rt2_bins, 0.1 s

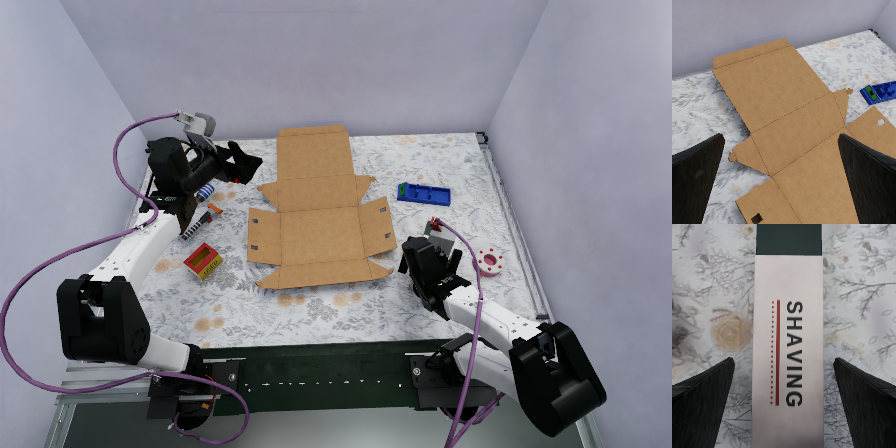R 262 -273 47, 75 -29 -59, -36 -93 1, 80. L 453 181 267, 82 -55 -14, -51 -83 23, 91. Camera -144 -28 913, 53 -1 -85, -3 -100 -1

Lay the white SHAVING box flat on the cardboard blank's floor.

0 128 127 122 127 130 127 32 128 128 128 128 128 128 0
